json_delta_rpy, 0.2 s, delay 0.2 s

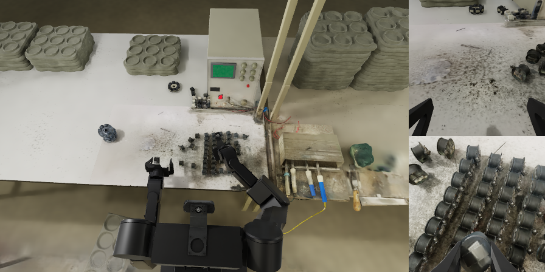R 518 -74 99, 53 23 -81, 41 -91 1, 27. L 453 233 93, 95 1 -32, 0 -100 -2, 99. Camera -95 -35 1268, 51 3 -86, 3 -100 -1

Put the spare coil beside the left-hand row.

{"right": {"position": {"x": 0.0, "y": 52.6, "z": -2.1}, "rotation": {"roll": -0.1, "pitch": -0.2, "yaw": 2.9}, "grip": 0.12}}
